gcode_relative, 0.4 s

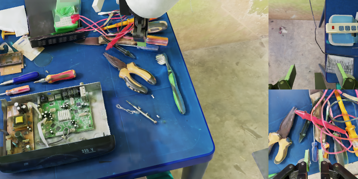R 447 -224 47, 0 0 -100, 91 -42 1, 22. L 350 530 400, 47 -2 -88, 0 -100 3, 87. Camera -109 -53 709, 52 -14 -85, -27 -96 -1

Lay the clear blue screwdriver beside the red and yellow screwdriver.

T1 G91 G1 X-0.8 Y6.4 Z-10.5 A0.0 B0.0 C0.0 S22.3
T2 G91 G1 X0.0 Y0.0 Z0.0 A0.0 B0.0 C0.0 S87.5
